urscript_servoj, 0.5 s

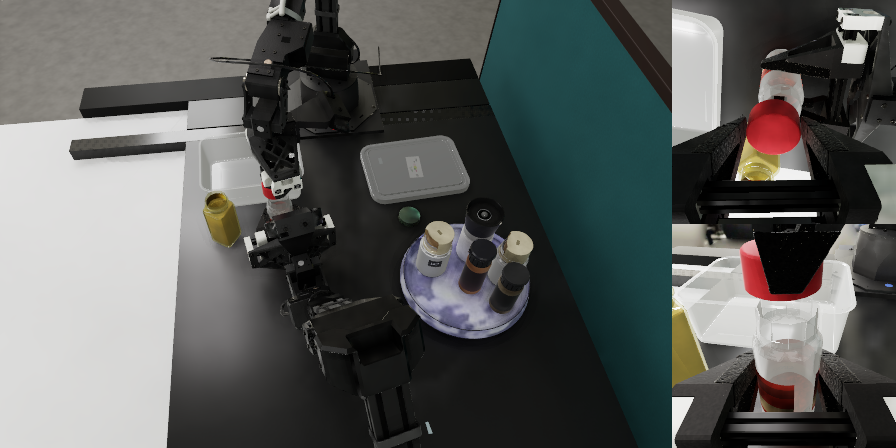R joints 12 38 19 0 -49 -1, -128 126 56, -21 97 -11, 98 21 0, 39. L joints -19 3 13 -1 74 -123, -126 123 137, -1 1 -100, 23 -97 -1, 42. Camera -98 -466 815, 7 59 -81, 99 -12 0
servoj([0.2111, 0.6631, 0.3270, 0.0087, -0.8607, -0.0094]) # right
rq_move(85) # right
servoj([-0.3392, 0.0524, 0.2345, -0.0148, 1.2939, -2.1393]) # left
rq_move(75) # left

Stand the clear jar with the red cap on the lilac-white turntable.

servoj([0.2094, 0.6634, 0.3307, 0.0059, -0.8540, -0.0121]) # right
rq_move(255) # right
servoj([-0.3272, 0.0700, 0.2331, -0.0149, 1.2750, -2.1247]) # left
rq_move(255) # left
